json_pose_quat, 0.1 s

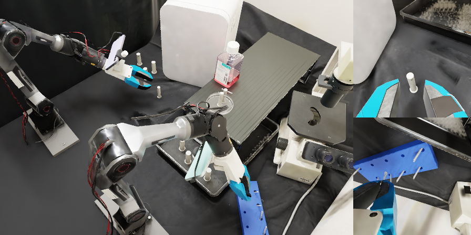R 273 -482 108, 14 -49 -86, 94 34 -4, 2. L 393 102 93, 58 -61 -54, -77 -62 -12, 30. Camera -108 -562 904, 44 44 -79, 71 -71 0
{"right": {"position": [0.273, -0.482, 0.108], "rotation": [0.204, 0.549, 0.793, -0.167], "gripper": 0.002}, "left": {"position": [0.393, 0.102, 0.093], "rotation": [0.156, 0.779, -0.407, 0.451], "gripper": 0.030}}

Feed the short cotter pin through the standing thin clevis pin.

{"right": {"position": [0.278, -0.438, 0.111], "rotation": [0.215, 0.578, 0.780, -0.109], "gripper": 0.000}, "left": {"position": [0.380, 0.095, 0.100], "rotation": [0.144, 0.744, -0.457, 0.466], "gripper": 0.031}}
